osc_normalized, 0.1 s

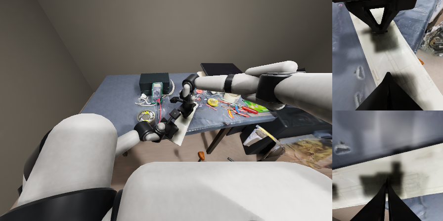R 492 -60 37, 0 0 -100, 77 -63 0, 4. L 418 4 32, 50 -59 -63, -77 -64 -1, 0. Base. Camera 65 58 548, 68 0 -73, 0 -100 0

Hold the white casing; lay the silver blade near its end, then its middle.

[-0.009, -0.001, -0.015, -0.005, 0.006, -0.004, 1.00, 0.000, 0.000, 0.000, 0.000, 0.000, 0.000, 1.00, 0.000, 0.000, 0.000]
